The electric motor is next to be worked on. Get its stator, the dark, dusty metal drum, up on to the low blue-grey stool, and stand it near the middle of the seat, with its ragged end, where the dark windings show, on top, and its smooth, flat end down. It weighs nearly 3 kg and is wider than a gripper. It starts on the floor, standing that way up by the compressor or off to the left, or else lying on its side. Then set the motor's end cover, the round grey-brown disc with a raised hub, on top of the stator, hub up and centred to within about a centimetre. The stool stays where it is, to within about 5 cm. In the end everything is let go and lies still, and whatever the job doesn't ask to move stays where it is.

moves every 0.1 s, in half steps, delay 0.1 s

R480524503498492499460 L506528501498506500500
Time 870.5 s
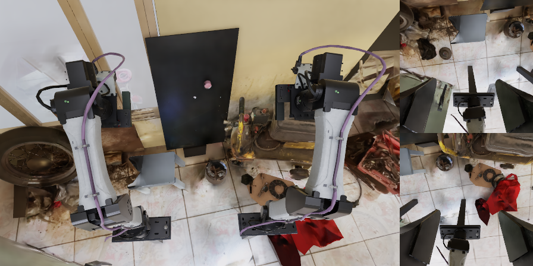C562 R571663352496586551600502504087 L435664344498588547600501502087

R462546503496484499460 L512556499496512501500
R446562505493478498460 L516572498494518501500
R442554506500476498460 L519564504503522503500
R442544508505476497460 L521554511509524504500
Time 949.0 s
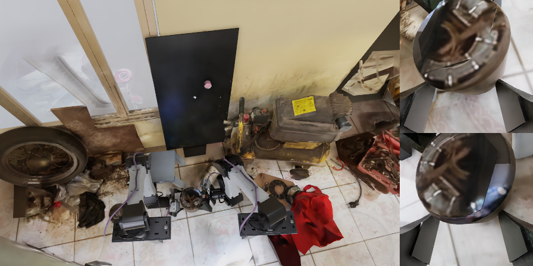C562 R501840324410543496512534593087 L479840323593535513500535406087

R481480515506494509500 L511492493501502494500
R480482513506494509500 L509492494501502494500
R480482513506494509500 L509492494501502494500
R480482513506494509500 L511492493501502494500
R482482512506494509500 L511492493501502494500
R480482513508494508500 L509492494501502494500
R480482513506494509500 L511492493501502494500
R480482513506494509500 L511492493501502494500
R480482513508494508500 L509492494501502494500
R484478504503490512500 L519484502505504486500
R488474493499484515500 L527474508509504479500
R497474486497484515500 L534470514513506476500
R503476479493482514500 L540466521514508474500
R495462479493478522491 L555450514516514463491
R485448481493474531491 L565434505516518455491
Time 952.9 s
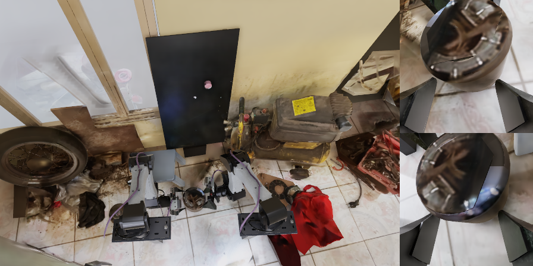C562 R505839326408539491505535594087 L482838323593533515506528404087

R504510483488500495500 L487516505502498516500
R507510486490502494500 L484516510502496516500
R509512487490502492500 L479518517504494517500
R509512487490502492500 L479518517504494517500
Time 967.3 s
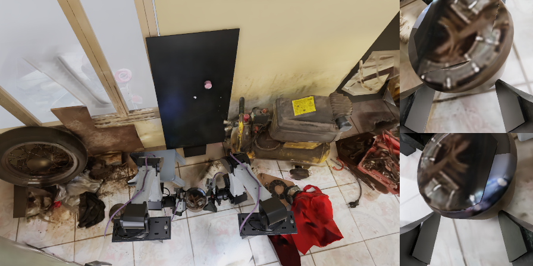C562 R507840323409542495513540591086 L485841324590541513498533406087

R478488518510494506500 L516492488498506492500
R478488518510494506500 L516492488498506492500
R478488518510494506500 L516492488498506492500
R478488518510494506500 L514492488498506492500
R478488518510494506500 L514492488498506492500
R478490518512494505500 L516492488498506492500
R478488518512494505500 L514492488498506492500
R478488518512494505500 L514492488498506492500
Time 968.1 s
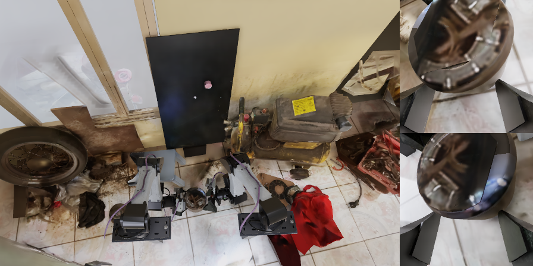C562 R507841323409542495513540591086 L485841324590541513499533406087

R478488518510494506500 L514492488500506492500
R478488518510494508500 L514492490501506494500
R478488518510492508500 L514492488501506494500
R478488518510492508500 L514492490501506494500
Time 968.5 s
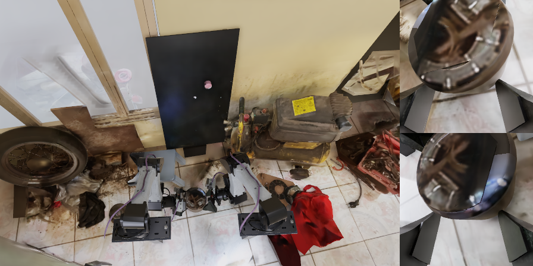C562 R507841323410542495514540591086 L485841324590542514499533406087

R477488516510492508500 L514492490500508492500
R477488516510492508500 L514492490500508492500
R477488522510492508500 L514492490500508492500
R474488527510494508500 L515492492500508492500
R471488534510494508500 L515492492500508492500
R471488534510492508500 L515492492500508492500
R472488529510492508500 L517492492500508492500
R475488525510492508500 L518492491500508492500
R476488526510492508500 L517492492500508492500
R476488526510492508500 L517492492500508492500
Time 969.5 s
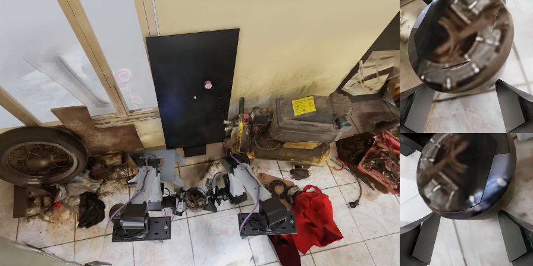C562 R507841323410542495514540591086 L485841324590542514499533406087

R475488525510492508500 L518492489500508492500
R476488526510492508500 L516492490500508492500
R476488526510492508500 L516492490500508492500
R475488525510492508500 L516492490500508492500
R475488525510492508500 L516492490500508492500
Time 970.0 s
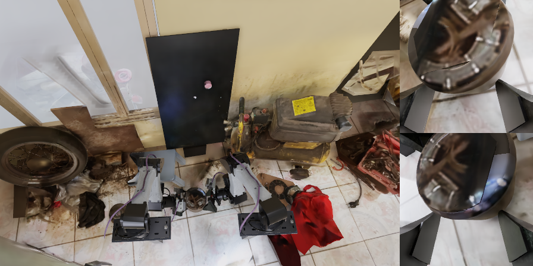C562 R507841323410542495514540591086 L485841324590542514499533406087

R475488525510492508500 L516492490500508492500
R475488525510492508500 L516492490500508492500
R475488525510492508500 L516492490500508492500
R476488526510492508500 L516492490500508492500
R476488526510492508500 L516492490500508492500
R476488526510492508500 L516492490500508492500
R475488525510494508500 L516492490500508492500
R476490526510496508500 L516492490500508492500
R474490527510496508500 L516492490500508492500
R474490527512498507500 L516492490500508492500
R474490527512498507494 L516492490500508492500
R476490526514498507494 L516492490500508492500
R500500500500500500495 L500500500500500500500
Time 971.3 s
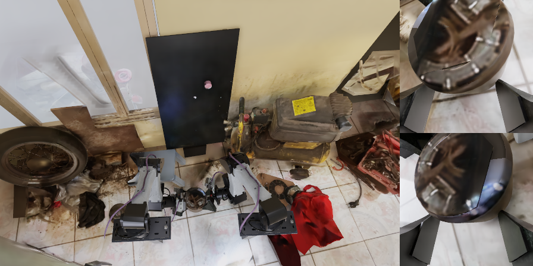C562 R506840324409542496514540591086 L485841324590542514499533406087

R500500500500500500505
hold
hold
hold
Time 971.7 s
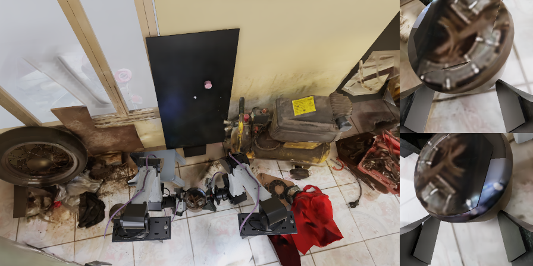C562 R506841324410542496514539591085 L485841324590542514499533406087

hold
R500496502501500504500 L510498506500502500500
R501492504 L519496512502504500500
R504490509503502505500 L526494514504508499500
R505488513506504507500 L534490514505512497500
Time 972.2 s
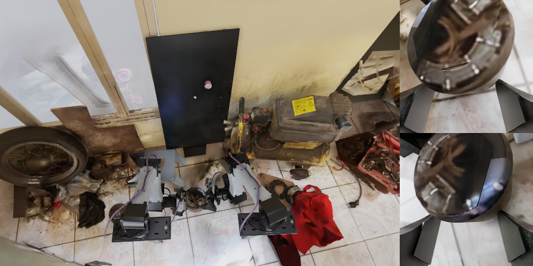C562 R507841324410543496514539591083 L485841324589543514499532405087

R505486519506504509500 L542486512504516493500
R501484522506502509500 L546482510504520491500
R500500500500500500500 L500500500500500500500
R500500500500500500514
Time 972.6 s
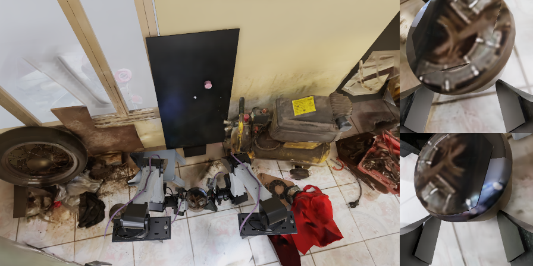C562 R508840324410543497516539591082 L487842324589544513498533405087

L490502500
R499500502500500500496 L490502500
L492502500
L494502499
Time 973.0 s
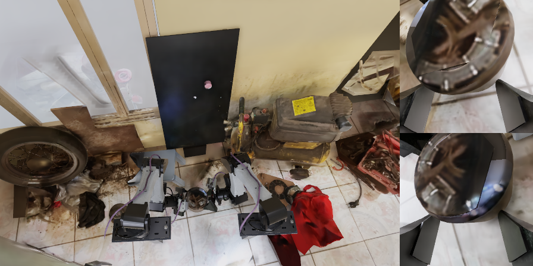C562 R508841324410543497515539591084 L486842324589544513497534406087

L494502499
L494502501
R499498506500502502506 L498500500495502497500
R497496513501504504506 L502500501495506495500
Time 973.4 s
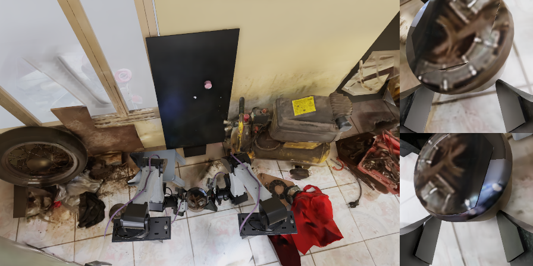C562 R508840324410543497515539591082 L486842324589544513497534406087

R496494517 L507498502494508493500
R496496519505504503490 L507496504494508493489
R495494524507504504489 L510494506494508493489
R495496524507504504492 L511494502494508493492
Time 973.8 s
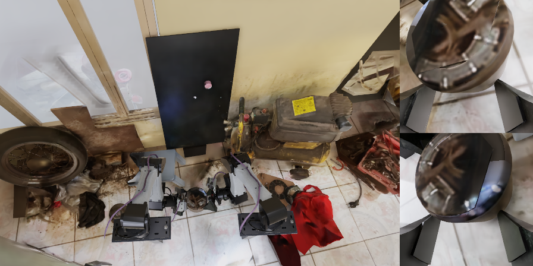C562 R508840324409542497516540590082 L486842324590543512496533406082

R495494524507504504494 L513494503496508493495
R495494524507504504495 L513494503496506493500
R495494524507504504495 L513492503497506495500
R494494524507504504506 L513492503497506495506
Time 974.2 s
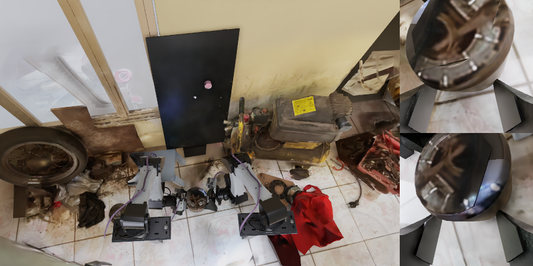C562 R508840324409542497516541590080 L486842324590542511496533406081

R494494524507504504500 L513492503497506495500
R494494524507504504500 L513492503497506495500
R494494524507504504500 L513492503497506495500
R494494524507504504500 L513492503497506495500
R494494524507504504500 L513492503497506495500
R494494524507504504500 L513492501497506495500
R494494524507504504500 L513492503497506495500
R494494524507504504500 L513492503497506495500
R477488499502492510514 L515482494501508485514
R461482474497482515507 L515470486506510476507
R451480460496476519505 L517462484507510471505
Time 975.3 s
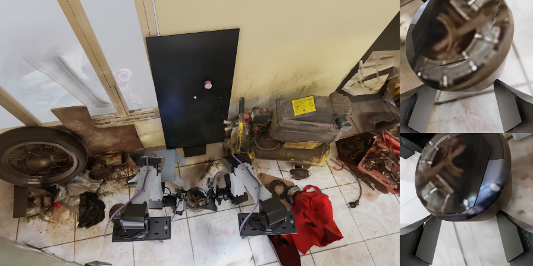C562 R507840324409542496516542590087 L485842323590542511496532405086

R442462465486472528488 L523442468500510459489
R437444468476466537488 L531424449490512449488
R433426469461462542489 L534414444475510448490
R427408470448458548491 L539404439462506445492
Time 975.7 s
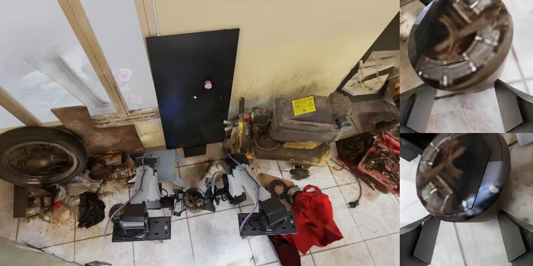C562 R505840323408540494512543589083 L483841322591539514501531405083

R500500500500500500492 L500500500500500500493
R500500500500500500495 L500500500500500500495
R507508496504500499495 L509498502503504495500
R504508501 L510496500503504495500
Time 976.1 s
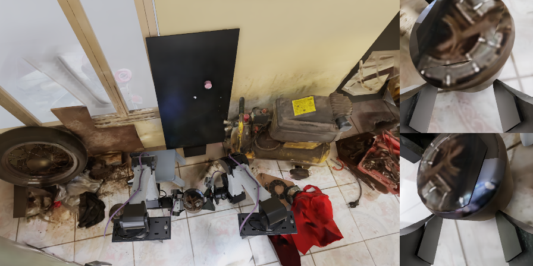C562 R504840323408538492512546588078 L481841322590541514502527404080

R504506499 L510496500503504495506
R505506497 L510496500503504495500
R505506497 L510496500503504495500
R505506497502500500510 L504496499503504495514
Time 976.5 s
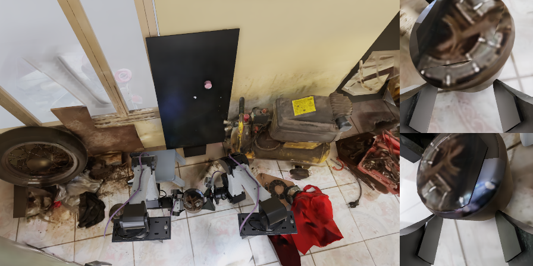C562 R504840323408538492511546588077 L481841322590541514502527404080

R505506497502500500510 L498496499503504495508
R507506496502500500507 L491496498501504496506
R508506492 L489498498
R508506492 L489496497
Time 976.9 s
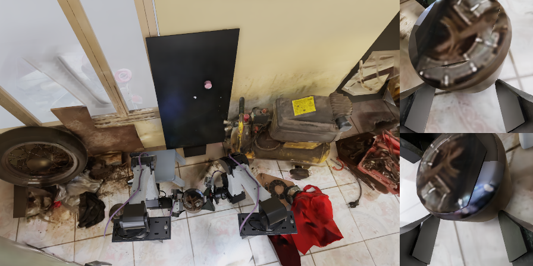C562 R504840324408538492510545589086 L481841321591538512501529404087

R510508489 L487498499
R510506489 L488498503
R508506492 L491498504
R505504497 L491498506
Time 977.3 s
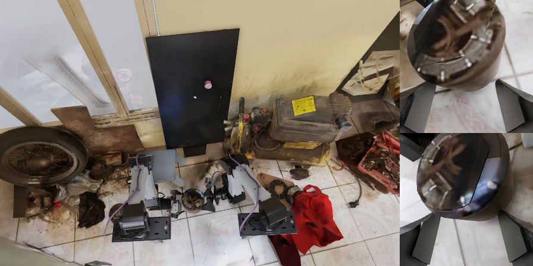C562 R504840323408538491510544589086 L481840320592538512501530405087

R506502499 L492498508
R505502497 L492498508
R505502497 L494498508
R504502499 L494500508
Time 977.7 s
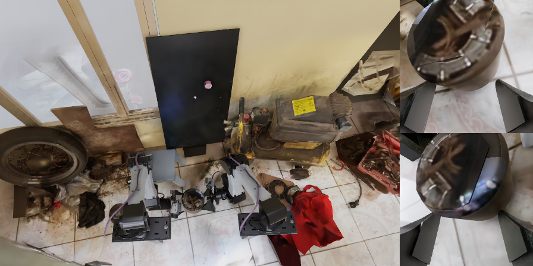C562 R504840323408538492510544589086 L480840320592537512500529404087

L494500508
L496502507
R501502496 L496502507
R501502496 L496502509
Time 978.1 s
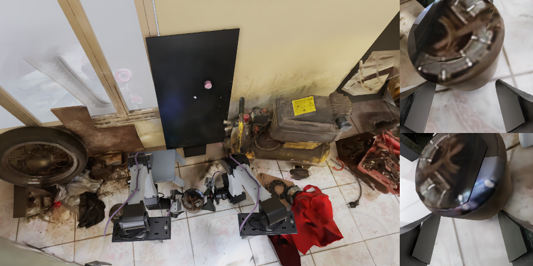C562 R505840323408538492510544589086 L480840320592537511501527404087

R501502496 L496502509
L496502507
L496502507
L496502507
L498502507
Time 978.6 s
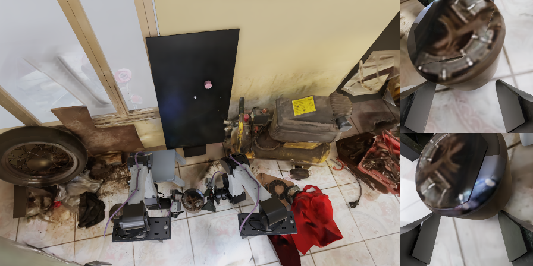C562 R505841323408538492511544589086 L480840320592538511500527404087

L499502504
hold
hold
hold
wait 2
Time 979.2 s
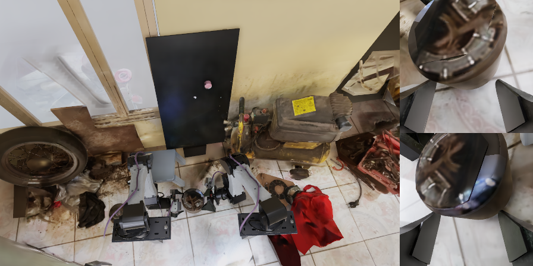C562 R505841323408538492511544589086 L480840321592539511500527404087

hold
hold
hold
hold
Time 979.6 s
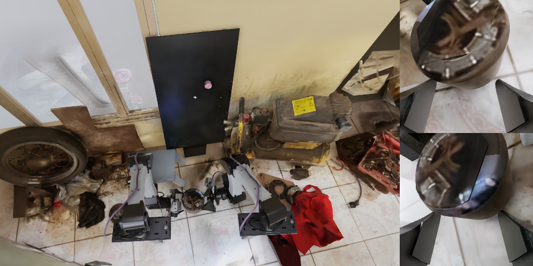C562 R505841323408538492511544589086 L480840321591539512500528404087

hold
R500500500500502498500 L504500499507504496500
R501500498501504496500 L507500502517508494500
R501498498503506495500 L509500504524510490500
R503498497507508494500 L512498499526512488500
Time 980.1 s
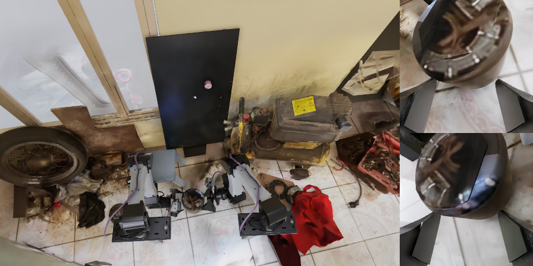C562 R505841323408539493512545588086 L480841324592538513498536407087

R500496500507506496500 L514498482515510486500
R499498502508504498500 L513498476507508488500
R498496509508502498500 L512498474502506489500
R498496509508502498500 L511498477500504490500
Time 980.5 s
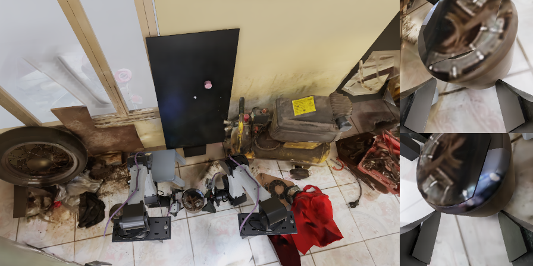C562 R506841322409540494514545588086 L480841325592536512496541409087

R498496509508502498500 L511498477500502490500
R498496507508500500500 L511498479500502490500
R496496509 L511498477498502490500
R498496507 L506496484498502492500
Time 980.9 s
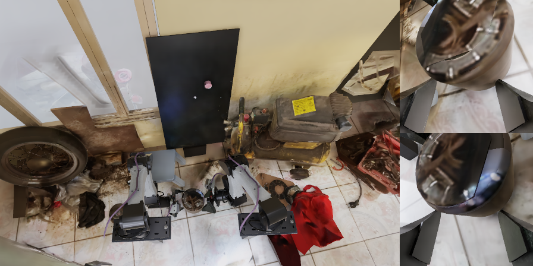C562 R506841322409541496515543589086 L481841324593534512496543410087

R499498504 L503498489
L502498491
L501500494
L499500496
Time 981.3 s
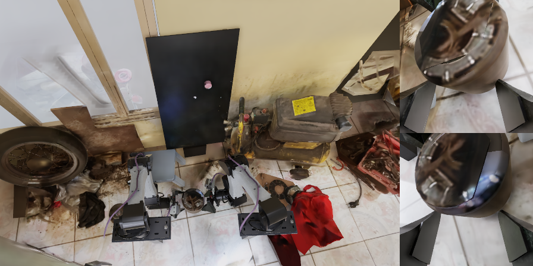C562 R506841322409541496515542589086 L481840323594532512497542409087

hold
hold
hold
hold
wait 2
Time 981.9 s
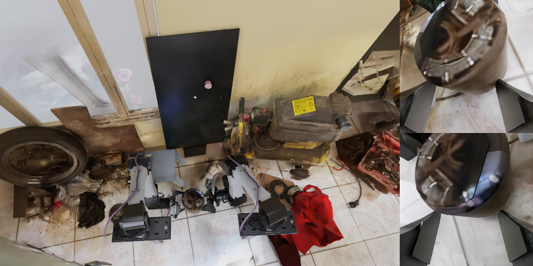C562 R506841322409541496515542590086 L481840323594531511497542409087

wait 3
R493496504 L503500495498502499500
R489492507500498502500 L507496494495502497500
R483490508501498504500 L510494491495502495500
R482488512503498505500 L512492491494502493500
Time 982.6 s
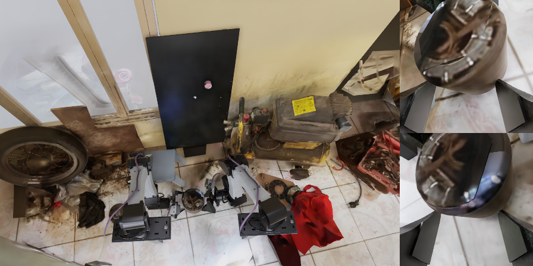C562 R505841322409541495514542590086 L482840322594531511497542409087

R479486517504498507489 L516488490494502491489
R478484522506498507489 L518486489491502490489
R480484521504498507493 L518486489494502491492
R479482515502496510500 L518486489496504491494
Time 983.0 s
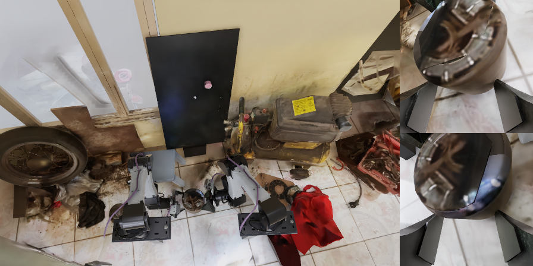C562 R505841322409542496515540590076 L482840322594531511498539408082

R479482513502496510500 L518486489498504490495
R479482513502496510500 L518486489498506490500
R479482513502496510500 L518486489500506490506
R479482513502496510500 L518486489500506490500
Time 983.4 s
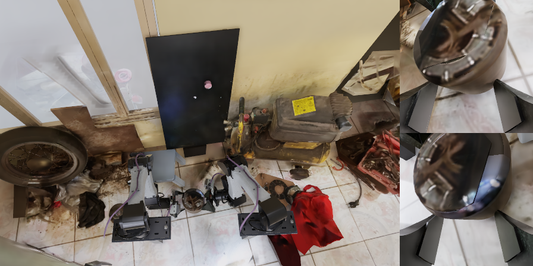C562 R505841322409542497516541590076 L482840322594531511498539408081

R480482511502494510500 L518486489498504490500
R482482509504494509500 L518486489498504490500
R482484509504494509500 L518486489500506490500
R483484508504494509500 L518486489500506490500
